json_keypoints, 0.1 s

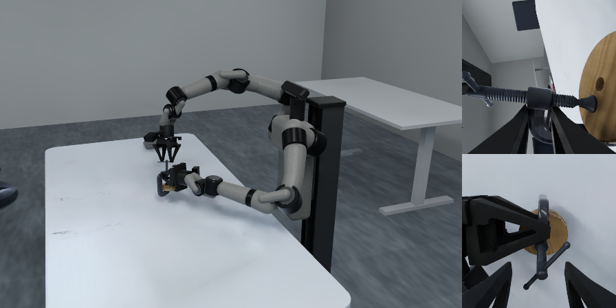R 543 -89 165, 9 25 -96, 61 -78 -15, 47. L 562 -66 110, 59 -80 -13, 0 17 -99, 20. Base. Camera 849 1642 823, -29 -89 -34, -95 31 0
{"right": {"points": [532.5, -119.0, 280.9, 522.7, -62.7, 170.2, 563.9, -114.9, 160.4]}, "left": {"points": [490.9, 29.6, 126.1, 561.6, -62.9, 90.9, 561.4, -69.4, 129.9]}, "base": [0.0, 0.0, 0.000]}

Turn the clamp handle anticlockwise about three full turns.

{"right": {"points": [533.1, -120.1, 278.9, 526.6, -65.4, 168.1, 561.0, -114.6, 158.4]}, "left": {"points": [491.4, 30.0, 126.0, 561.9, -64.1, 100.4, 561.8, -67.5, 120.1]}, "base": [0.0, -0.1, 0.000]}
